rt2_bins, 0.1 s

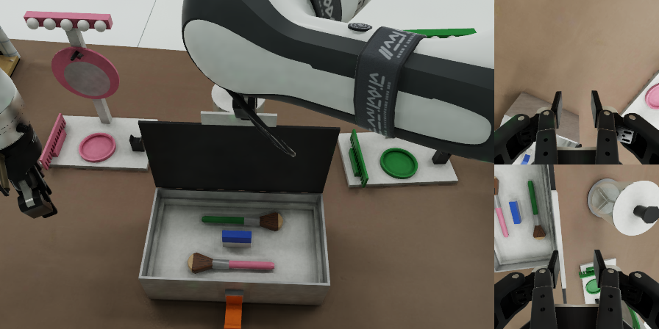R 468 33 298, 17 -2 -99, 99 2 17, 40. L 344 331 180, 0 0 -100, 85 52 0, 37. Camera 36 4 733, 59 4 -81, 9 -100 1

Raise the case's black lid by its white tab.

0 134 128 127 128 132 129 139 127 128 127 128 129 129 149
